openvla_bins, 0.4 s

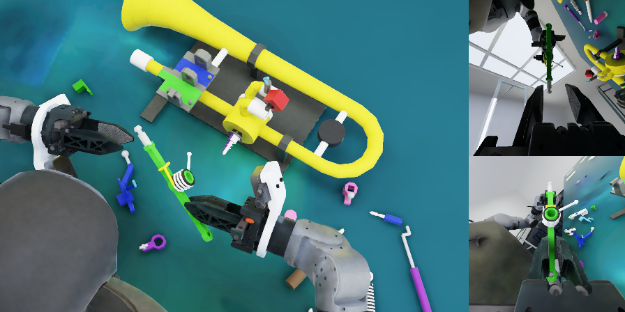R -52 63 784, -93 -33 17, 28 -36 89, 10. L -149 -15 791, 96 20 -18, 23 -29 93, 34. Camera 949, 0 -36 -93

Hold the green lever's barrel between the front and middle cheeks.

128 128 128 128 128 128 0 131 126 120 140 131 141 103
